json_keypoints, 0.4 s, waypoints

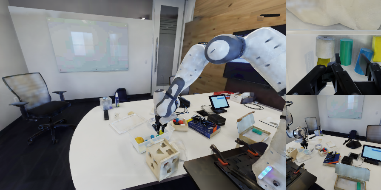R 517 262 92, -1 -10 -99, -24 97 -10, 38. Camera -149 619 671, 90 -28 -35, -29 -96 2
{"arm": {"points": [518.3, 274.5, 211.0, 524.2, 234.2, 94.5, 510.6, 289.9, 88.8]}}

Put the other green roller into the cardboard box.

{"arm": {"points": [514.9, 275.9, 139.9, 521.1, 230.3, 25.4, 509.4, 286.3, 17.1]}}
